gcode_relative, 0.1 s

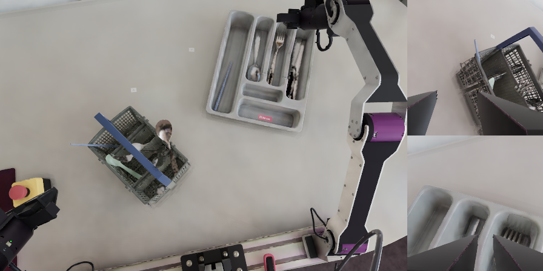R 611 -340 120, 59 20 -78, -1 -97 -25, 15. L 229 308 219, 64 -18 -75, 15 -92 35, 39. Camera 147 -1 762, 26 -5 -96, -19 -98 0

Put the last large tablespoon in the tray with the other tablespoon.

T1 G91 G1 X-6.4 Y11.9 Z2.7 A2.0 B-0.8 C1.1 S15.8
T2 G91 G1 X0.0 Y0.0 Z0.0 A0.0 B0.0 C0.0 S40.3
